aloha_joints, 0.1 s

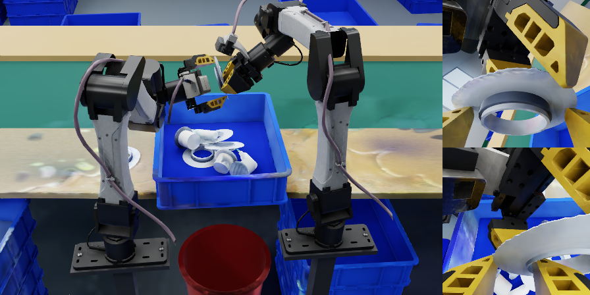R joints 13 100 95 -73 -49 -69, 319 -31 249, -3 77 -64, 100 -1 -6, 31. L joints -15 100 41 70 60 42, 349 -11 246, 26 -96 10, -56 -23 -80, 85. Camera -766 83 857, 80 -8 -59, -9 -100 0
[-0.262, 1.740, 0.724, 1.228, 1.039, 0.738, 0.90, 0.221, 1.750, 1.664, -1.275, -0.849, -1.208, 0.33]

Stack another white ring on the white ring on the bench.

[-0.267, 1.751, 0.728, 1.234, 1.003, 0.732, 0.85, 0.220, 1.755, 1.669, -1.281, -0.850, -1.211, 0.30]
